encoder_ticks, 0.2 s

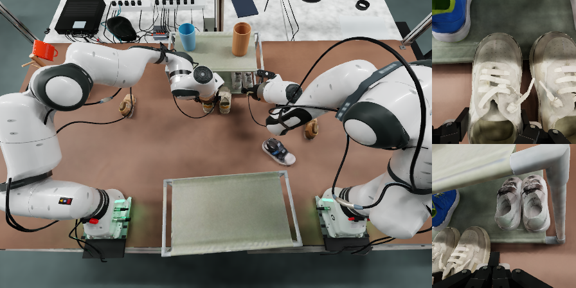R joints 49 31 -16 -130 -13 205 54, 558 -125 99, 57 38 -73, 12 -92 -38, 0. L joints -7 49 -42 -101 66 136 -81, 529 69 41, 29 -1 -96, -8 -100 -1, 64. Camera -50 18 932, 35 1 -94, -1 -100 -1
2603,2406,1865,566,1899,4383,2659,0,1971,2608,1569,904,2798,3595,1126,64

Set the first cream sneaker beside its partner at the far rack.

2603,2404,1865,565,1898,4381,2659,0,1973,2616,1571,906,2819,3605,1108,24
